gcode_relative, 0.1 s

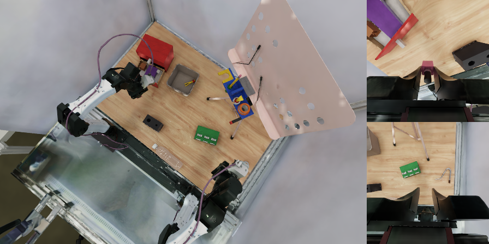R 221 -313 286, 74 1 -67, 1 -100 0, 34. L 275 279 129, 27 -18 -95, -47 -88 3, 32. Camera 170 -107 1087, 13 8 -99, 60 -80 1

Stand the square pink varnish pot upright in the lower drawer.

T1 G91 G1 X0.0 Y0.0 Z0.0 A0.0 B0.0 C0.0 S33.6
T2 G91 G1 X9.4 Y6.3 Z1.3 A-0.1 B-0.2 C2.2 S0.0
